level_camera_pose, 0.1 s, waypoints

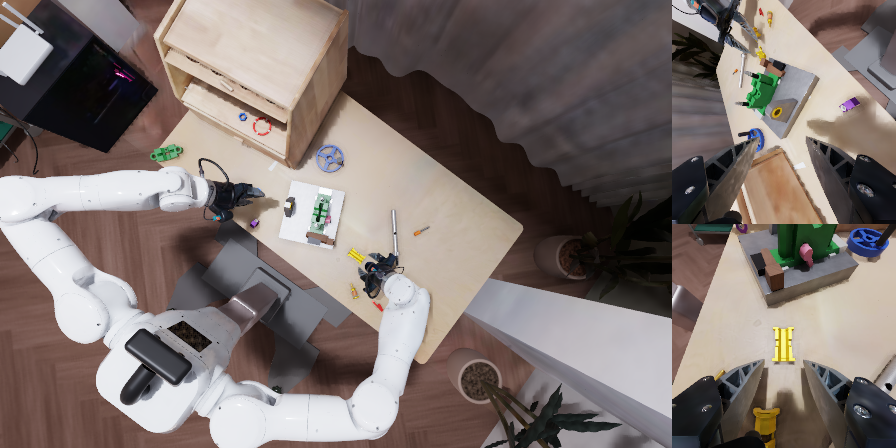R 101 1238 -71, -44 84 31, 59 1 81, 50. L -254 1116 137, 63 78 0, -75 60 -28, 57. Camera 1280, 0 100 5, 100 0 0
R525809232456584531559501581050 L437779284563578500425560472057

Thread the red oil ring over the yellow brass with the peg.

R525811233456584532560501580048 L437779284563578501425560472058
